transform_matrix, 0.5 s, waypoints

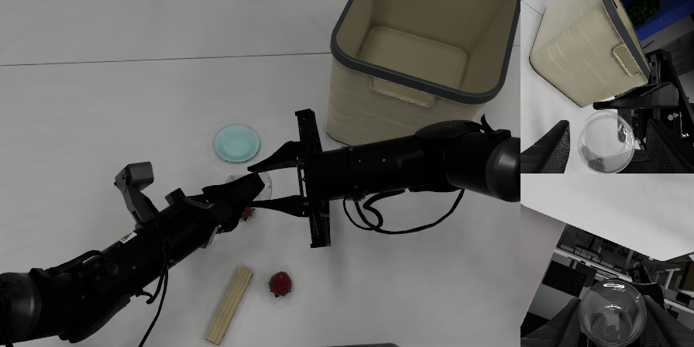R 297 -6 184, 11 90 -43, -93 -6 -36, 38. L 291 18 194, 64 -76 -15, -31 -43 85, 55. Camera 12 6 689, 52 -2 -86, -4 -100 0
right matrix: 0.345 -0.932 0.111 0.297 -0.439 -0.056 0.897 -0.006 -0.830 -0.358 -0.428 0.184; gripper: 0.038
left matrix: 0.707 -0.310 0.636 0.291 0.492 -0.431 -0.757 0.018 0.508 0.848 -0.152 0.194; gripper: 0.055

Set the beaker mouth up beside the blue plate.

right matrix: 0.342 -0.933 0.112 0.301 -0.431 -0.050 0.901 -0.021 -0.835 -0.357 -0.419 0.183; gripper: 0.033
left matrix: 0.699 -0.314 0.642 0.276 0.490 -0.443 -0.751 0.036 0.520 0.840 -0.156 0.197; gripper: 0.056
